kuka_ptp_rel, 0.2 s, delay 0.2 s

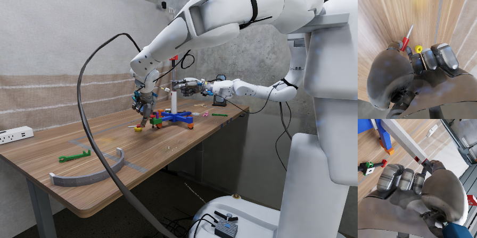R joints -55 -26 -37 -119 -2 -24 -30, 565 19 211, 52 81 -28, -84 54 2, 14, tips -46 -150 231, -44 -171 231, -20 -142 134, 1 -143 131, 21 -149 123. L joints -6 73 81 -94 61 -31 2, 567 283 65, 38 33 -86, 64 -76 0, 11, tips -61 155 216, -61 175 217, -32 149 122, -11 151 120, 9 157 112. Camera -16 916 329, 50 -82 -27, -85 -52 0

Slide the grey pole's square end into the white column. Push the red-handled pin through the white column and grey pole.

R: PTP_REL {A1 0.00, A2 0.00, A3 0.03, A4 -0.03, A5 0.02, A6 0.09, A7 0.00}
R: GRIP(0.0)
L: PTP_REL {A1 0.27, A2 1.00, A3 -0.37, A4 1.69, A5 -4.60, A6 -0.24, A7 4.33}
L: GRIP(0.0)
